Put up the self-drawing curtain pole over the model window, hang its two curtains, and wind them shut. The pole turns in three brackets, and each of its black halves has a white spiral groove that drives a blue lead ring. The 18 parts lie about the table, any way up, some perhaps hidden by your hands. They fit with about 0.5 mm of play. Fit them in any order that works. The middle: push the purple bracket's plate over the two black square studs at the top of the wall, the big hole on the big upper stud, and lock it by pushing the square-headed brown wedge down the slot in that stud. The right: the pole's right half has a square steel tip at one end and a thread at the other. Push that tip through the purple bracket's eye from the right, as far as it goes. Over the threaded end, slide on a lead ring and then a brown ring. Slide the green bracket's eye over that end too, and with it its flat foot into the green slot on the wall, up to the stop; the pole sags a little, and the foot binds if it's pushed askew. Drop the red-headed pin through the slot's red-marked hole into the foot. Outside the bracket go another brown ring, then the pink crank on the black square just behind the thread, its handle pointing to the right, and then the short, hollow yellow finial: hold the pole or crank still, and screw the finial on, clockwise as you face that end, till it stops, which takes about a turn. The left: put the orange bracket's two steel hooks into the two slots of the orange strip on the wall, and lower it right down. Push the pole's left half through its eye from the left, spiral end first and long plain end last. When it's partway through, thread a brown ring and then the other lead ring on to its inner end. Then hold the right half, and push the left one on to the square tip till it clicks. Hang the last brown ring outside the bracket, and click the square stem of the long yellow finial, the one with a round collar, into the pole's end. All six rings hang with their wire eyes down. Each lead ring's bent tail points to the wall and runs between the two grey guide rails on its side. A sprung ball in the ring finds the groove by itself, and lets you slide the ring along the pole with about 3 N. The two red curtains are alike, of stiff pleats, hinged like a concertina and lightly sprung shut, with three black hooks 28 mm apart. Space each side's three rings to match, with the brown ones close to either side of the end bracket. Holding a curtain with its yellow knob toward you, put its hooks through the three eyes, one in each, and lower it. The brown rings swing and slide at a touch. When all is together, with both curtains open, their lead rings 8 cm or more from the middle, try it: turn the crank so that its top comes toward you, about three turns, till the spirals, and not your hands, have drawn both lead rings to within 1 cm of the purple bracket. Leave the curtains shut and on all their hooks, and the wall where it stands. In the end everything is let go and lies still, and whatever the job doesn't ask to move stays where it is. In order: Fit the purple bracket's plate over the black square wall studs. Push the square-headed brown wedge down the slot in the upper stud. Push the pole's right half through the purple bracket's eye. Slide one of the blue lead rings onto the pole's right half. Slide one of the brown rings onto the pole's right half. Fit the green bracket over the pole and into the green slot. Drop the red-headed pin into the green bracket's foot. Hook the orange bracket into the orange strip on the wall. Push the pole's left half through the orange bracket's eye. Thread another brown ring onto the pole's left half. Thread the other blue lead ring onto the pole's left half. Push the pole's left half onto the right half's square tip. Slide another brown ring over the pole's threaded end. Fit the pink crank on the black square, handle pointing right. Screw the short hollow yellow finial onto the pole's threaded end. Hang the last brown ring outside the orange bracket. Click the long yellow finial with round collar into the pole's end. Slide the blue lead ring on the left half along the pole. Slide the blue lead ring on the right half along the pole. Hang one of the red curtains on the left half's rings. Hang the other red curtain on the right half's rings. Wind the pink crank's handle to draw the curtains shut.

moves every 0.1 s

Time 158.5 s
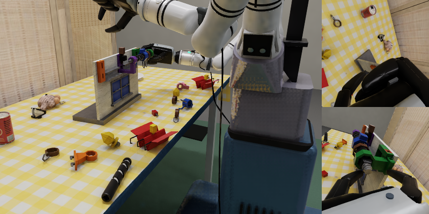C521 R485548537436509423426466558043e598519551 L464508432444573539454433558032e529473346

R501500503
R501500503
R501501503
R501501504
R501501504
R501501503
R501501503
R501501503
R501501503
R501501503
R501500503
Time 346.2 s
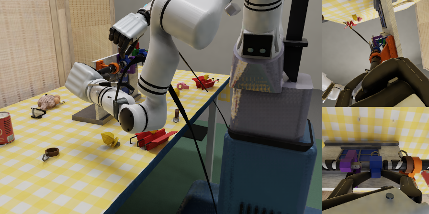C521 R470539483474596510465500406016e539446523 L457544448536501593411472535022e507500371

R498500498
R498501498
R499501498
R500501498
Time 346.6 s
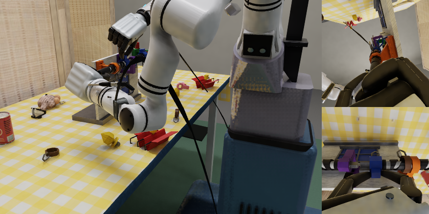C521 R469539482474596510465500406016e539446523 L457544448536501593411472535022e507500371

R500500498
R501500497
R500499497
R499499498
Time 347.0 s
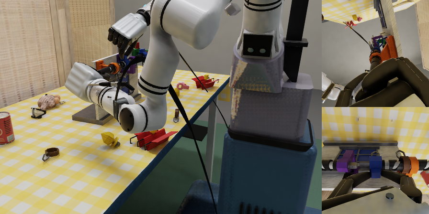C521 R469539482474596510465500406016e538446522 L457544448536501593411472535022e507500371

R498499498
R498500497
R499500497
R500500498
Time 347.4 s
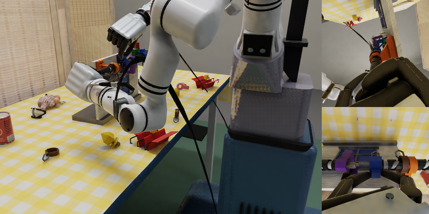C521 R469539481474596510465500407016e538446522 L457544448536501593411472535022e507500371

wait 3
L501500503
L502500506
L502500508
L503501508501500500490
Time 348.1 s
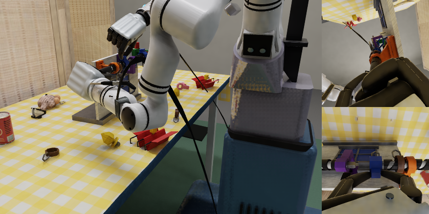C521 R469539481474596510464500407016e538446522 L458544450536501593411472535022e507501371

L503501508
L503500508
L503500508500500501490
L503500508
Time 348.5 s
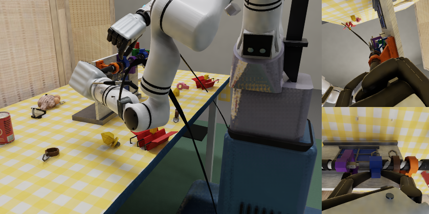C521 R469539481474596511464501407016e538446522 L458544452535502594411470534022e507501372

R500499498 L504500510
R500499498 L506500512502502500490
R500498498 L506500511
R500499498 L508500513
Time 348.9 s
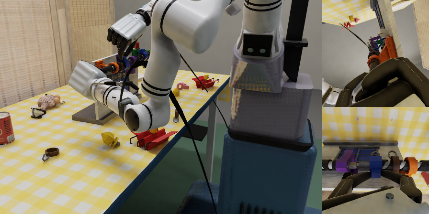C521 R469539482474596511464501407016e538446522 L457544453534502594411469533022e507502372

R500499498 L509500515
R500499498 L509500515501503499490
R500499498 L510500514501503499490
R500499497 L511500513501504499490
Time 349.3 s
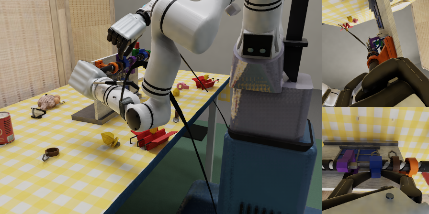C521 R469539482474596511464501407016e538446522 L457544453533502594410469532022e507502373

R500499496 L511500512501504499490
R500499496 L511500512501504499490
R500499496 L511500512501504499490
R500499496 L511500512501504499490
R500499496 L511500512501504499490
R500499496 L511500512501504499490
R500499496 L511500512501504499490
R500499496 L511500512501504499490
R500499496 L511500512501504499490
R500499496 L511500512501504499490
R500499496 L511500512501504499490
R499498492 L511500512501504499490
R498498489 L511500512501504499490
R497498486 L511500512501504499490
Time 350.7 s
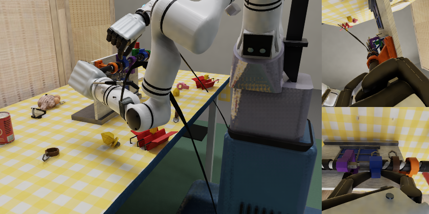C521 R468539482474596512463502407015e538446521 L457544453532502595410469531022e507502373

R497498483 L512500512501504499490
R497498481498498500490 L513500513501505499490
R497497478497498500490 L513500513501505499490
R498497477497498501490 L514500513501505499490
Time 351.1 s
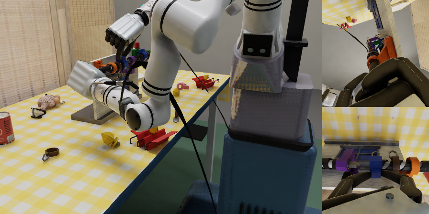C521 R468539482475596513463503407015e538446520 L456544453532501595410469531022e507502373

R497497474497498501490 L514500513501505500490
R496497472497497501490 L514500513501505500490
R496497471496497501490 L514500513501505499490
R496497471496497500490 L515500514501505499490
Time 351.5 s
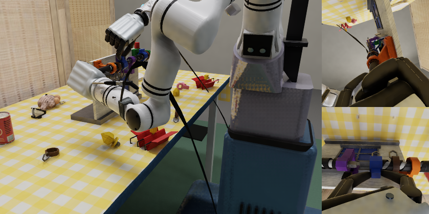C521 R467539482475596514462504407015e538446520 L456544453532501595410469530022e507502373

R496497471496497500490 L515500514501505499490
R496497471496497501490 L515500514500505499490
R497497471496497501490 L514500514500506499490
R497497471496497501490 L514500513501506499490
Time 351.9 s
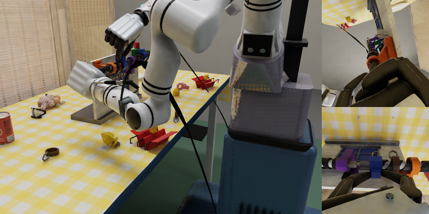C521 R467539482475596514462504408015e538446520 L456544453531502595410470530022e507502372

R497497471496497501490 L515500514501506500490
R497497472496497501490 L515500514501505500490
R498497472496497501490 L516500514501505500490
R498497472496497501490 L516500514501505499490
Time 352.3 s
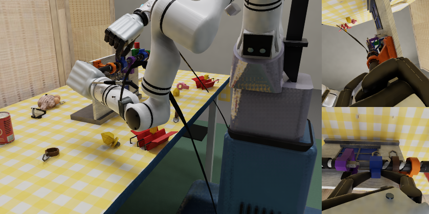C521 R467539481475596514462504408015e538446519 L456544453531502595410469530022e507502373

R498497472496497501490 L516501514501506499490
R498497472496497500490 L515501514501506499490
R498497472496497500490 L515500514501506499490
R498497473496497501490 L516500514501506499490
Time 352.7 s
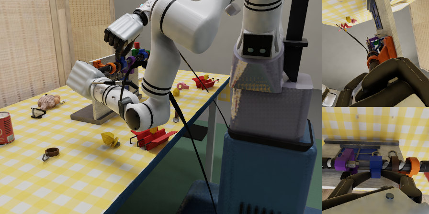C521 R467539481475596514462504408015e538446519 L456544453531502595410469530022e507502373

R498497474496497501490 L516500515501506499490
R498497474496497501490 L516500515501506500490
R499497474496497501490 L516500514501506500490
R499497474496497501490 L516500514501506499490
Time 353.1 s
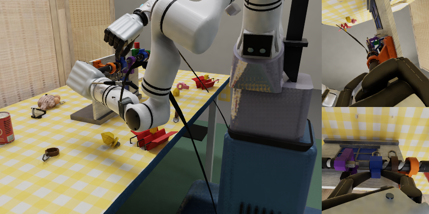C521 R467539481475596515462504408015e538446519 L456544453531501595410469530022e507502373

R499497474496497500490 L516500514501506499490
R499497475496497500490 L516500515501506499490
R499497475496496501490 L516500515500506500490
R499497475496497501490 L516500514500506500490
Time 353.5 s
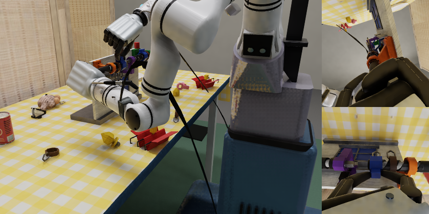C521 R466539479475596514462503407015e538446518 L456544453532502595410469531022e507502373

R500497477496497501490 L516500514501505499490
R501497483497497500490 L514501512501505499490
R500500500500500500490 L515501513501505499490
R500500500500500500490 L513501510501504499490
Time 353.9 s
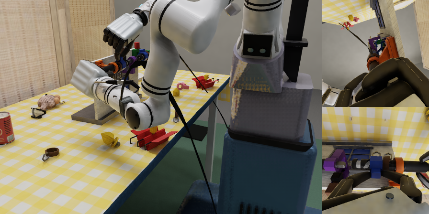C521 R467539476474596511464501407016e537447518 L458544456535501594411469533022e507502374

R498500504 L507500504
R497500502 L506500503
R498500503 L506500503
R498500503 L506500503
R498500503 L506500503
R498500503501501500514 L506500503
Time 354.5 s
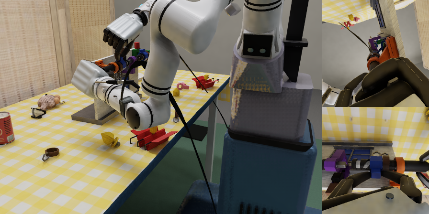C521 R467539476475596511464501407016e537447518 L458544456535501594411470534022e507503374

R498500503501501500506 L506500503
R498500503 L505500503
R498500503 L505500502
R499500503 L505500502
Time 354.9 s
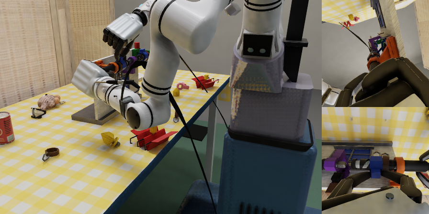C521 R467539476475596511464501407016e537446517 L459544456535501594411470534022e507503374

R499500503 L505500503
R499498503500500501522 L505500503
R500496503500500501522 L505500502
R500497503500501500511 L505500502
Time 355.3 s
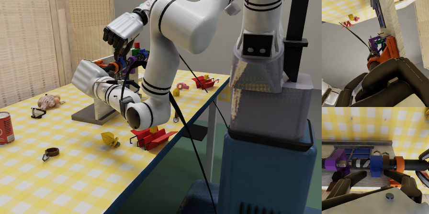C521 R467538476474596511464501407031e538446518 L459544456535501594411470534022e507503374

R499499502 L505500502
R499500502 L505500502
R499500503 L505500502
R499500503 L505500502
R499500503 L505500502
R499500503 L505500502
R499500503 L505500502
R499500502 L505500502
L505500502
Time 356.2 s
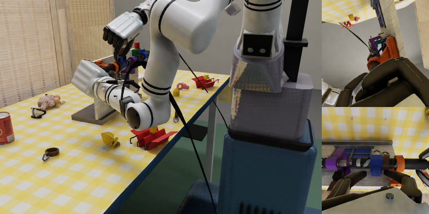C521 R467538476474596511463501407031e538445518 L459544456535501594411470534022e507503374

L505500502
L505500502
L505500502
L505500502
L505500502
L505500502
L505500502
L505500502
L504500502
L504500502
L504500502
L504500502
L504500502
L504500502
L504500502
R502495500 L504500502
R503490499 L504500502
R505482498 L504500502
R508475497 L504501502
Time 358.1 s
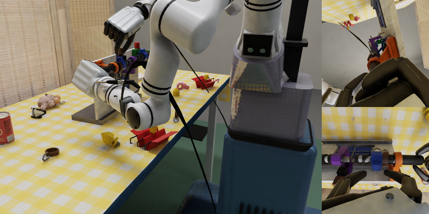C521 R468532476475596511463501407032e540441517 L459544456535501594411470534022e507503374

R505483498 L504500502
R502496499 L504500502
R502502500 L504500502
L504500502
L503501502
L503501501
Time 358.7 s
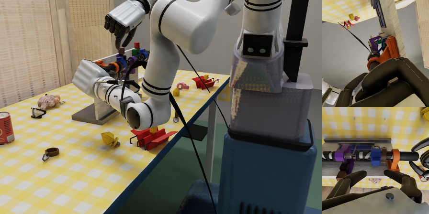C521 R469529476474596511463501407032e542438517 L459544456536500593411470534022e507503374

L503500501
L503500501
L503500501
L503500501
L503500501
L503500501
L503500501
R494502499497507500505 L503500501
R487503497494514500505 L503501501
R487504496491517498506 L503501501
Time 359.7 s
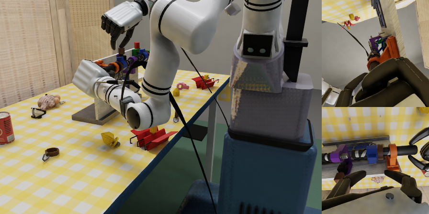C521 R465530475475596510452496412034e541439516 L459544456536500593411470534022e507503374

R488504496491517498506 L503500501
R489503497491517498506 L503500501
R490502496491517497500 L503501501
R491500497491517497505 L503501501
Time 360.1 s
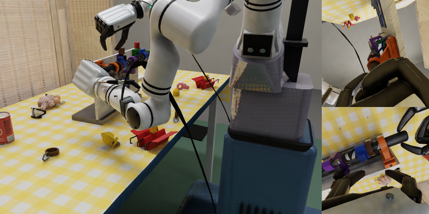C521 R460530475479598504432488428037e540441513 L459544456536500593411470534022e507503374

R492500498491516497500 L503500501
R494500498491516497505 L503500501
R495499498492517497500 L503501501
R497499498492517497506 L502501501
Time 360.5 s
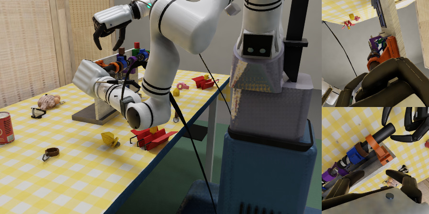C521 R458530475484599497416484448040e540440505 L459544456536500593411470534022e507503374

R499499500492516497506 L502501501
R502500501492516496506 L502500501
R503500501493517496505 L502500501
R506501502493516495500 L502500501
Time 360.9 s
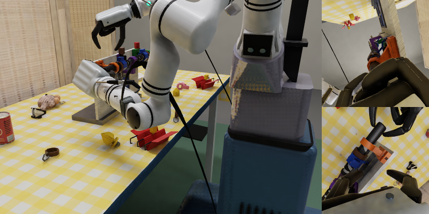C521 R458530475487599489405485472043e542438497 L459544456536500593411470534022e507503374

R509503503493516495500 L502500501
R510503504493517495500e511495477 L502500501
R511503504493516494500 L502500501
R511504506494515494500 L502500500
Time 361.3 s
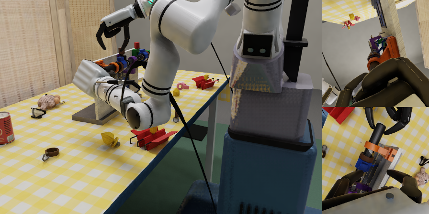C521 R463531477492598482401491496043e546436489 L459544456536500593411470534022e507503374

R510505506495513495500 L502500500
R507504504496510496500 L502500501
R505504503497508497500 L502500501
R504504503498507498500 L502500501
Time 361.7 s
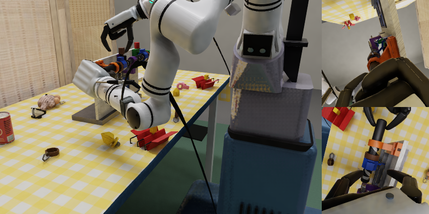C521 R466532479494597478401496510043e549435484 L459544456536500593411470534022e507503374

R505505503498507497500 L502500501
R505505503497507497500 L502500501
R504504502497507498500 L502500501
R502503502499504499500 L502500500
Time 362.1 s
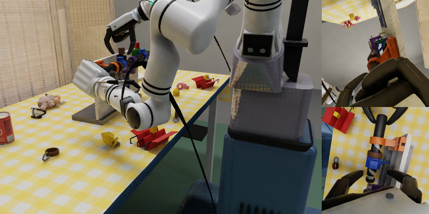C521 R467534480495597475402500520043e550436481 L459544456536500593411470534022e507503374

L502500500
L502500501
L502500501
L502500500
L502500500
L502500501
L502500501
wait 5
R500507497
R500513495
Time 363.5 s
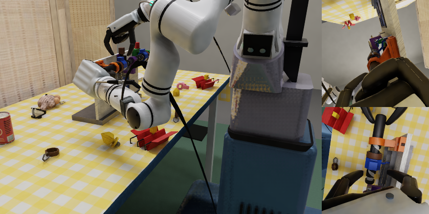C521 R467536479495597475402500520044e549437480 L459544457536500593411470534022e507503374

R501512495
R501509496
R500508496
R501509496
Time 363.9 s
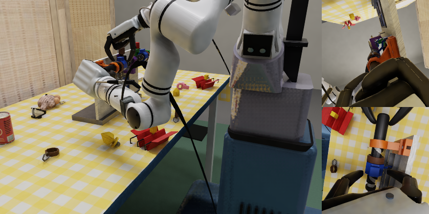C521 R468540478495597475402500520044e548441479 L460544457536500593411470535022e507503374

R500508497
R500504498
R500504498
R499505497
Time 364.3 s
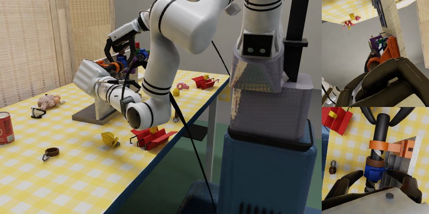C521 R468542477495597475402500520044e547442478 L460544457536500593411470535022e507503374

R500506497
R500504498499500500490
R500503499499500500490
R500501500500499500460
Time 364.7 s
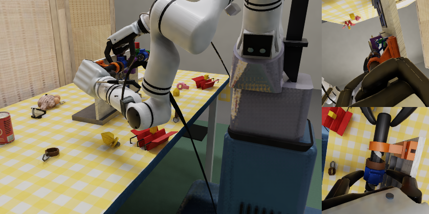C521 R468544476496597475402501520038e547444478 L460544457536500593411470535022e507503374

R500500499500500500462
R499499500500500501470
R499499500500500501470
R499499500500500500470
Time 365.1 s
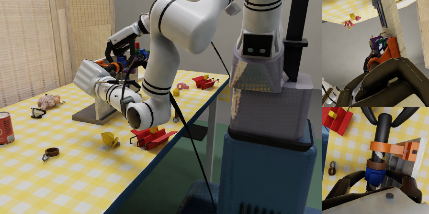C521 R468544476496597475402501519035e547444478 L460544457536501593411470535022e507503374

hold
hold
hold
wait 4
R498499499
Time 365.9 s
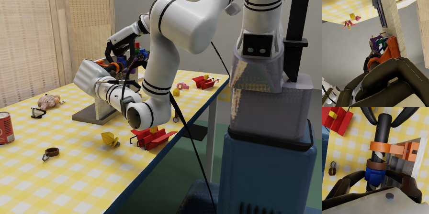C521 R468544476496597475402501520035e547444478 L460544457536501593411470535022e507503374

R498499497
R497499495
R497498494
R497498495
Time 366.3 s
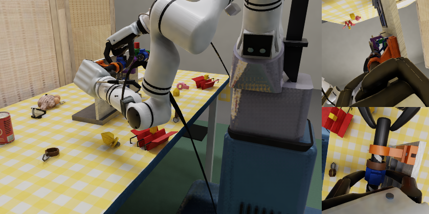C521 R467544475496597474402501520035e547444477 L460544457537500593411470535022e507503374

R497499495
R497499494
R496498494
R497498495
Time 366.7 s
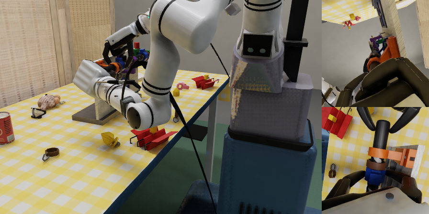C521 R466544473496597475402501520035e547445476 L460544456536501593411470535022e507502374

R498498496
R499499498
R499499499
R499499499
R499499499
R499499499
R499499499
R499499499
R499499499
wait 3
R499499500500500501514 L500500500499500500514
R499499500500500501506 L500500500499500500507
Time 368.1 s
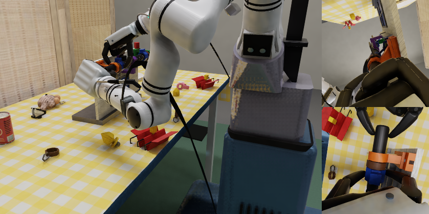C521 R466544473495597474402501520035e547445476 L460544457537501593411470535022e507502374

R500498501500500500524 L500500498500500500524
R500497501500500500521 L498500496500499500522
R501499501500500499511 L494500495500498500512
R503502501 L492500494499497500505
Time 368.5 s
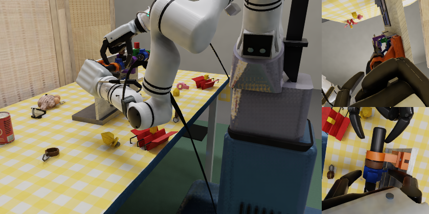C521 R465542473494597475402499520049e548445476 L462544457538500592412470537038e507502373

R503503500 L493500495
R504504500 L492500495
R504504500 L492500494
R504504500 L492500494
R504504500 L492500494
R504504500 L492500495
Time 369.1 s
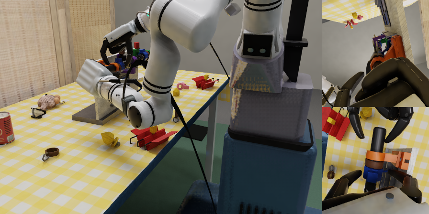C521 R465543473494596474402500520049e548445476 L462543457538501592412470537038e506502373

R503503500 L492500495
R502502500 L492500495
L492500495
L492500495
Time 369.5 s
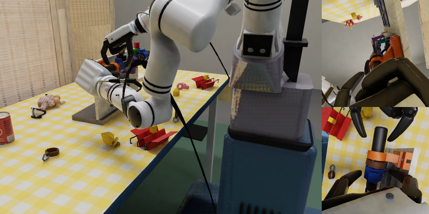C521 R466543473495597474402500520049e548445476 L461543457537501593411470536038e506502373

L495500496
L497501497
L498500498
hold
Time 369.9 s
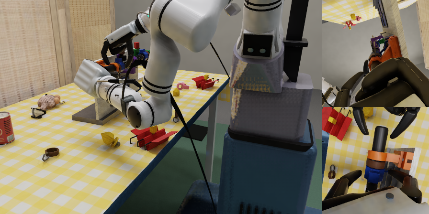C521 R466543473495597474402500520049e548444476 L460543456536501593411470535038e507502373

R500494502 L496500494
R501488503 L494500488
R499484504 L494500486
R499486504 L495500487
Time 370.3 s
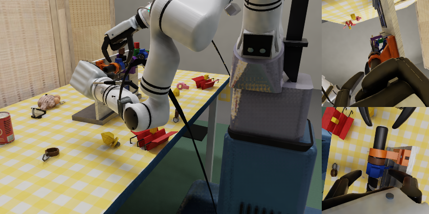C521 R466539474496597474402501520049e549441477 L458543452536501593411471535038e507501372

R500489504 L496500489
R500491503 L497500491
R499492502 L497500492
R499491502 L497500492
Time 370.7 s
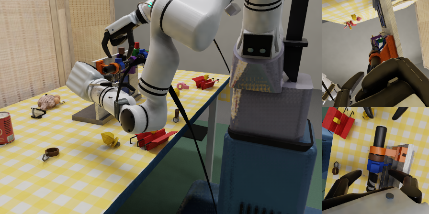C521 R467536475496597474402501520049e550438478 L457544449536501593411471535038e507501372

R500491503 L497500492
R499492503 L498500494
R499495501 L499500496
R499498500
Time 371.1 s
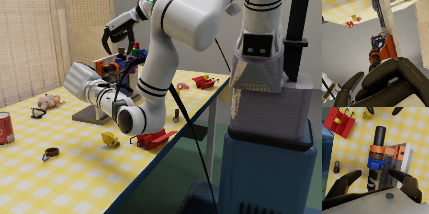C521 R467534475496597474402501520049e551436480 L456544447536501593411470535038e507501372

hold
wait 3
R500488504492502498500 L490495506502501492500
R502478507485503496500 L480490511504502484500
R503471511482503496500 L474488515503502483500
